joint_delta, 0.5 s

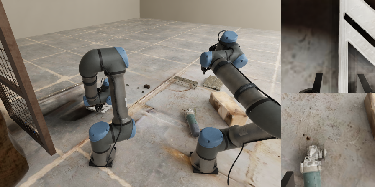R joints -72 -53 -113 -76 81 15, 372 -365 428, 48 -1 -88, -1 -100 1, 88. L joints -65 -104 -137 -12 107 -40, 444 456 41, 14 39 -91, 93 -38 -2, 37. Camera -706 17 900, 86 6 -51, 8 -100 0

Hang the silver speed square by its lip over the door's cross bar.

R500500500500500500501 L501491497513500500476
